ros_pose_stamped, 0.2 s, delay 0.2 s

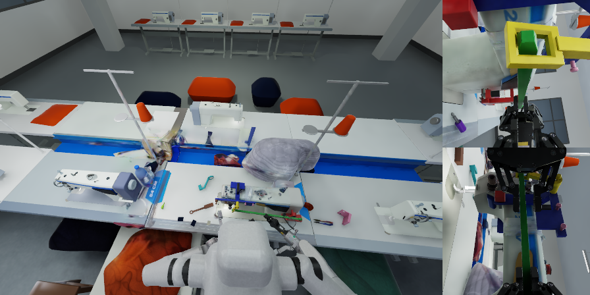R 274 -193 179, 70 71 4, -5 0 100, 10. L 246 -102 180, 51 -86 2, -5 0 100, 18. Camera -42 72 1210, 64 0 -77, -1 -100 -1
right_pose: {position: {x: 0.2736, y: -0.1929, z: 0.1786}, orientation: {x: 0.251, y: 0.646, z: 0.662, w: 0.285}}
right_gripper: {position: 0.0098}
left_pose: {position: {x: 0.2459, y: -0.1018, z: 0.1800}, orientation: {x: 0.678, y: 0.171, z: 0.205, w: 0.685}}
left_gripper: {position: 0.0183}

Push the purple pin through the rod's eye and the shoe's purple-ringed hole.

right_pose: {position: {x: 0.2745, y: -0.1814, z: 0.1776}, orientation: {x: 0.248, y: 0.647, z: 0.663, w: 0.282}}
right_gripper: {position: 0.0000}
left_pose: {position: {x: 0.2459, y: -0.1018, z: 0.1798}, orientation: {x: 0.678, y: 0.172, z: 0.205, w: 0.685}}
left_gripper: {position: 0.0194}
